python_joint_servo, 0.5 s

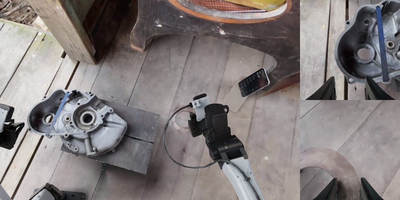R joints 20 73 57 -30 -4 -5, 338 -178 187, 63 29 -72, 44 -90 2, 25. L joints 47 66 72 -71 35 52, 232 419 247, 64 -14 -75, -22 -98 0, 35. Camera 62 -40 1057, 34 3 -94, 9 -100 0
right.servo_j([0.342, 1.272, 0.998, -0.530, -0.061, -0.096])
right.gripper.move(0.025)
left.servo_j([0.824, 1.157, 1.248, -1.248, 0.606, 0.916])
left.gripper.move(0.035)

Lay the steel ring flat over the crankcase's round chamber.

right.servo_j([0.747, 1.625, 1.340, -0.485, 0.056, 0.049])
right.gripper.move(0.015)
left.servo_j([0.824, 1.157, 1.248, -1.248, 0.607, 0.916])
